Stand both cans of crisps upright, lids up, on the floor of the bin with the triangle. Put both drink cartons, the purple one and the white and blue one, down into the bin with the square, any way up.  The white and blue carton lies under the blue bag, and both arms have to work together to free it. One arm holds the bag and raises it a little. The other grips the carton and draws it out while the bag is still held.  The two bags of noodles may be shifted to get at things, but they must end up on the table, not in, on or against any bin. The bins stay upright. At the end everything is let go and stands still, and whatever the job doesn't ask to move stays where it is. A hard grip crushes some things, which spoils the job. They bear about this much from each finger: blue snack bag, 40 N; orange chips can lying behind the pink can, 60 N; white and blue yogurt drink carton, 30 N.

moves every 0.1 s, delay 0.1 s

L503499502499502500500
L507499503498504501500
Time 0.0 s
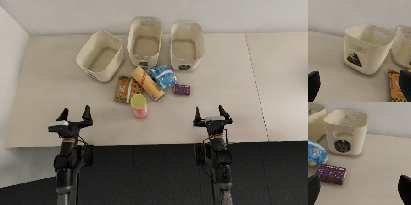C572 R564690304492526596599493510095 L416685306498523597598481506095

L516497507496509502500
L523492511495514503500
L531488513494517503500
L534486513494518504500
L537486512494519504500
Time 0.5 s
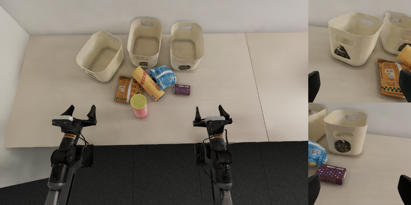C572 R564690304492526596599493510095 L427686309517536592598486487095

L539487510494519504500
L541487508495519505500
L542488505495519505500
L542489502495519506500
L543490500494519507500
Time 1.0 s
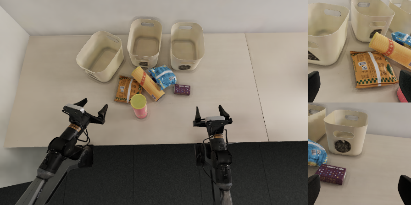C572 R564690304492526596599493510095 L443683310537545581592490463095

L544493496493519508500
L544494493493519508500
L543494490493519508500
L541494489494519507500
L530496491496514505500
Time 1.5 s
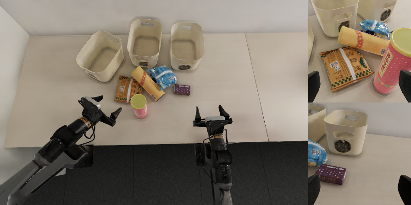C572 R564690304492526596599493510095 L461680306553558563578496438095

L526497490497512505500
L523497490497510504500
L522497491497509504500
L519497493497508503500
L516498494498507503500
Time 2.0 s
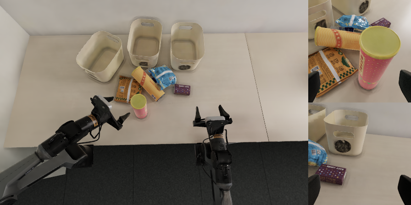C572 R564690304492526596599493510095 L469679302557563553570498428095

L511498496499505502500
L510498496499504501500
L510498496499504501500
L511498495498504501500
L511498495498504502500
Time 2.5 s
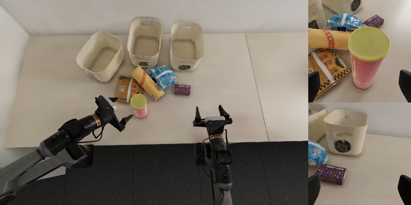C572 R564690304492526596599493510095 L472679301558565549566499425095

L511498495498504502500
L508498497499503501500
L505498498
L504499499
L504499499
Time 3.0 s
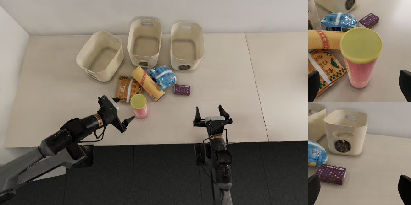C572 R564690304492526596599493510095 L474679300559566547564499423095

L503499500
L503499500
L503498500
L502499500
hold
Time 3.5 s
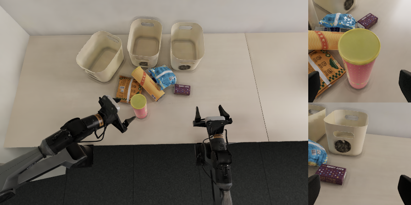C572 R564690304492526596599493510095 L474679300559566547563499422095

hold
hold
L505505504
L510511508
L518517514
L521520517
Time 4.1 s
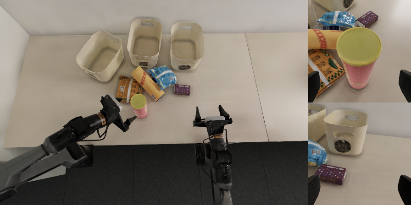C572 R564690304492526596599493510095 L477682302558567546563499422095

L520520516
L517519513
L513513510
L510511508
L508509506
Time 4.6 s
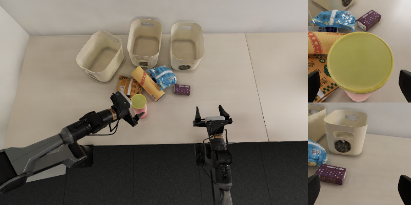C572 R564690304492526596599493510095 L484690307558568546563499422095

L507508505
L506507505
L506506505
L506505504
L506504505
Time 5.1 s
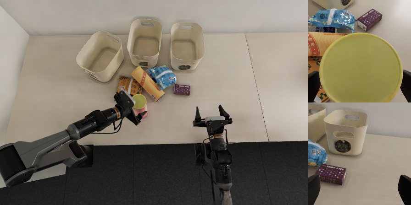C572 R564690304492526596599493510095 L486693309557568546563499422095

L505503504
L504500503
L503498502
L502497501
L502497501
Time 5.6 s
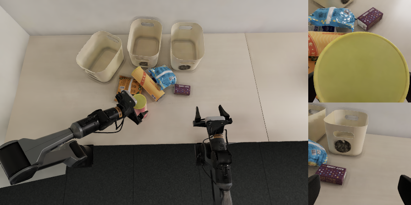C572 R564690304492526596599493510095 L487694310557568545563499422095

L502497501
L502497501
L501497501
hold
hold
hold
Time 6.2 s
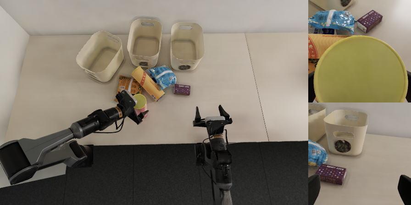C572 R564690304492526596599493510095 L487694310558567546563499422095

L499500500500500499491
L499500500500500499491
L499500500500500500482
L499501500499500500482
L498501500499500500482
L498501500499500500482
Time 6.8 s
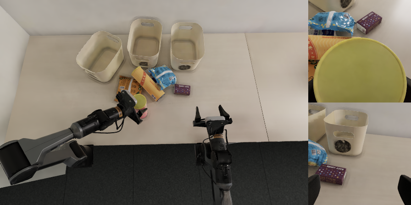C572 R564690304492526596599493510095 L488693310559566546563498422067

L499501500500500501482
L499501499499500501491
L499501499499500501491
L499501499499500500491
hold
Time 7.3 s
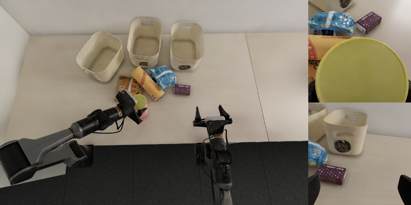C572 R564690304492526596599493510095 L488693310559566546563498422066

hold
hold
L499495500
L499490500
L499474501500499500490
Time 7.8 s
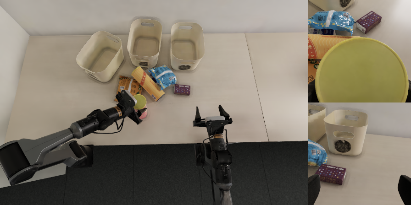C572 R564690304492526596599493510095 L487693309558568544563497422066

L500458504
L501441507503498498490
L502432509504499497490
L501430508503498497490
L500430507503498497490
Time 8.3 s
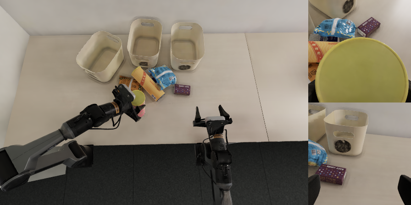C572 R564690304492526596599493510095 L486676310556569545564497423066

L500442506502498497490
L500454505503499498490
L500471504503499498490
L501482504503500497490
L502487504503500497490
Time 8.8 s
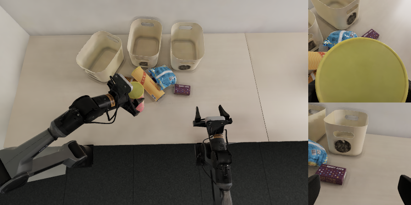C572 R564690304492526596599493510095 L485662311555570545565498424066

L503487504503500497490
L504487503503500496490
L504487503503500496490
L504489503503500497490
L503490502503500497490
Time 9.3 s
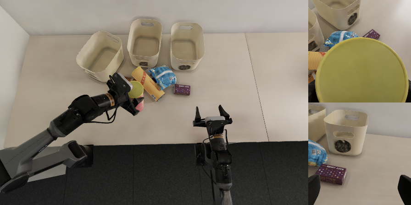C572 R564690304492526596599493510095 L486661312556569546565498424066

L503493502502500497490
L501496502
L501498501
hold
hold
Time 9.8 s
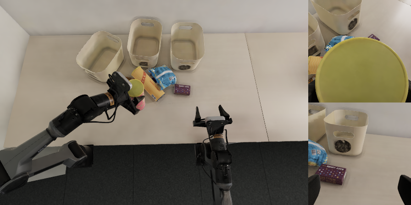C572 R564690304492526596599493510095 L486659313557567548566498425066

hold
L499499505500498500490
L498499511500497500490
L495498525500493500490
L493499537500490501490
L495502532499492501490
L492503534499491502490
L489503537499491502490
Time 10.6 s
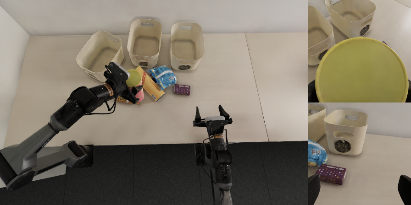C572 R564690304492526596599493510095 L483656325552565555574498433066

L489503536498491501490
L487503537498490502490
L485503537498490501490
L484504535498491502490
L481505536498490502490
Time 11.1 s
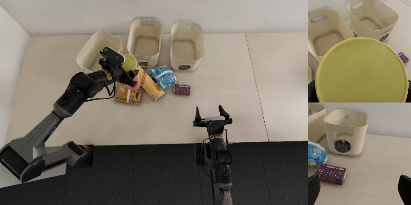C572 R564690304492526596599493510095 L477654341544564563583498444066

L480505536498490502490
L479506535497490502490
L476506534497490502490
L474506534497490502490
L473506533497490502490
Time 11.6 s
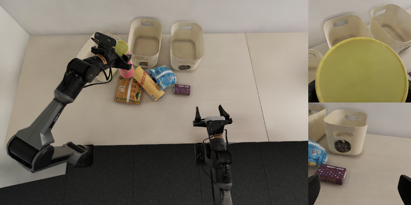C572 R564690304492526596599493510095 L468652354536564568589498455066

L472506533496490502490
L470506532496490502490
L469506532496490502490
L468507531497490502490
L468507531497491501490
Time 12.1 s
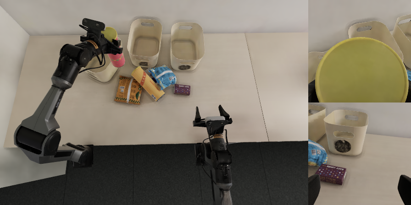C572 R564690304492526596599493510095 L456651369526564572595498468066

L467507530496491501490
L468509532496491501490
L471510533496492501490
L474512533496493501490
L478517534496494501490
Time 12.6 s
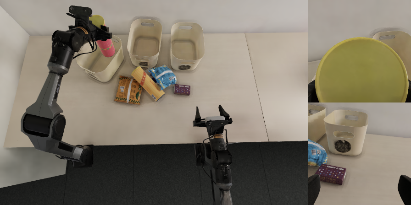C572 R564690304492526596599493510095 L442650384516564575598498481066

L481522535496494501490
L485523530496496501490
L488532525496497501490
L489539521497497501490
L492537517498498501490
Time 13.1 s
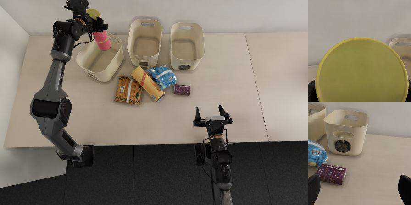C572 R564690304492526596599493510095 L437658395512565575599498486066

L495542512
L497547507
L498551505
L499552503
L499549502
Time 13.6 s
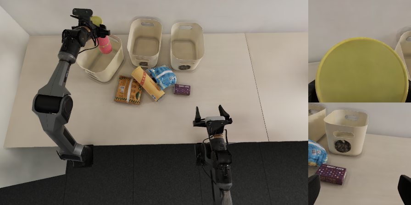C572 R564690304492526596599493510095 L436676398511565575599498487066

L499542501
L499535500
L499529500
L499521499
L499519499
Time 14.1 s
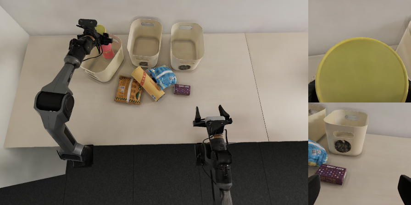C572 R564690304492526596599493510095 L436685399511565575599498487066

L499519498
L499520498
L499520498
L499520498
L499520498
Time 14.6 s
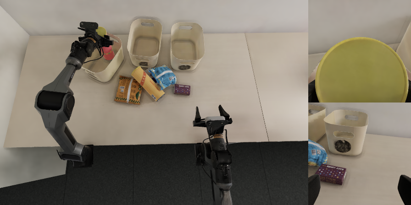C572 R564690304492526596599493510095 L436688399511565576599498487066

L499519498
L499516498
L499513498
L499511497
L499511497
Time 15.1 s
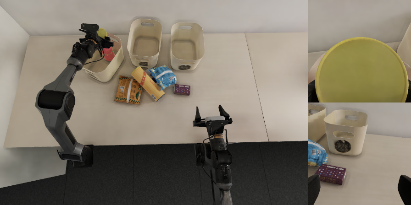C572 R564690304492526596599493510095 L436690399511565575599498487066

L499511497
L499509498
L500506499
L500503499
hold
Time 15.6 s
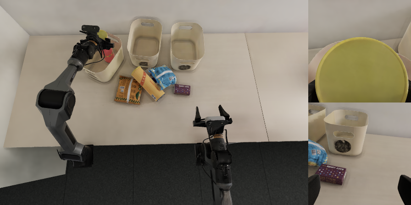C572 R564690304492526596599493510095 L436693398511566574599498487066

hold
hold
L500500500500500500524
L500500500500500500524
L500500500499500500515
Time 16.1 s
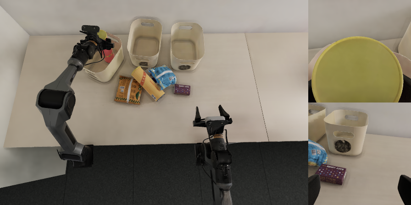C572 R564690304492526596599493510095 L436693398511566575599498487088

hold
hold
hold
hold
hold
L499496494
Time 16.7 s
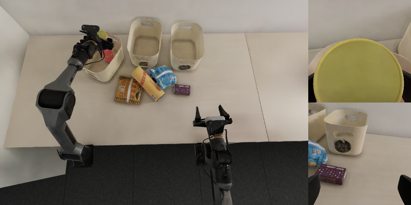C572 R564690304492526596599493510095 L436692398511566574599498487088

L498489489
L497474477
L496460466
L502463462497498497500
L508471464495496494500
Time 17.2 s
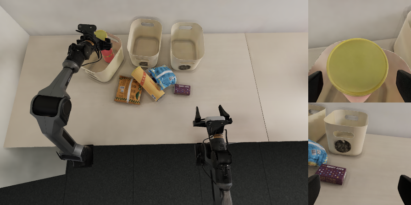C572 R564690304492526596599493510095 L435680389511566574599496489088

L519493470489493490500
L530509474485492487500
L535518477483490486500
L536517480484489487500
L535519481483487488500
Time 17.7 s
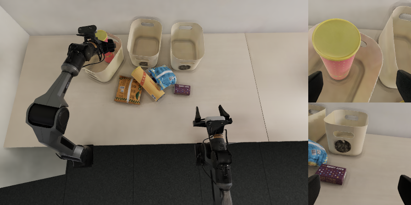C572 R564690304492526596599493510095 L447681378515577562597477504088

L535521480483487489500
L534522478482486490500
L533522478483486491500
L531521477483485493500
L531521477483485494500
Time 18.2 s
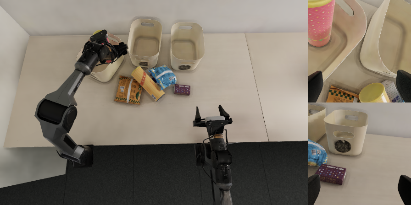C572 R564690304492526596599493510095 L460688371516586548591468527088

L530523476483484495500
L530524476484485495500
L520519483489489497500
L517519486490491497500
L516519488491493497500
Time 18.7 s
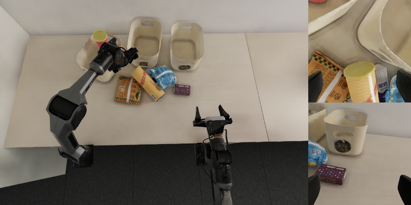C572 R564690304492526596599493510095 L470695363514593535581469549088

L517519488491493496500
L516518487492494496500
L513515489494495497500
L510513491495496498500
L509513492495497499500
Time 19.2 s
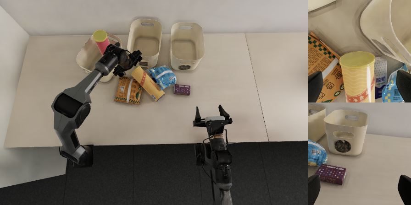C572 R564690304492526596599493510095 L475699360517594529575469558088

L508513492495497499500
L508513492495498499500
L508512492496498499500
L508512492496498499500
L506510493496498499500
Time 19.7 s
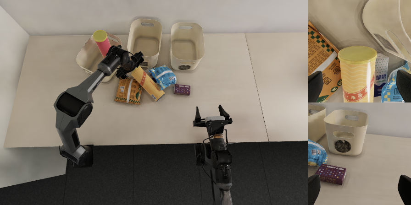C572 R564690304492526596599493510095 L478702358518595526572470562088

L504509495497499500500
L502507496
L502506496
L502505496
L502505496
L501505496
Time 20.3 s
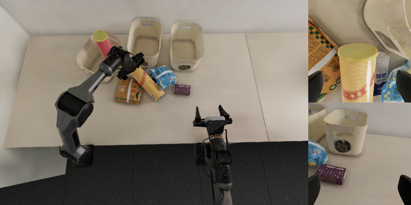C572 R564690304492526596599493510095 L479703357518595524571470563088

L500504497
L499503498
L499503498
L499502498
hold
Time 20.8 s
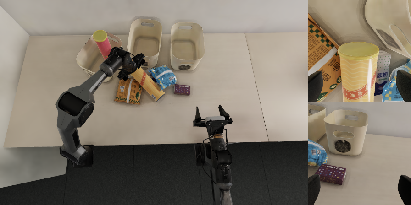C572 R564690304492526596599493510095 L479704357518596523572471563088

hold
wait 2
L502507502
L503513503
L506524506
L508528508
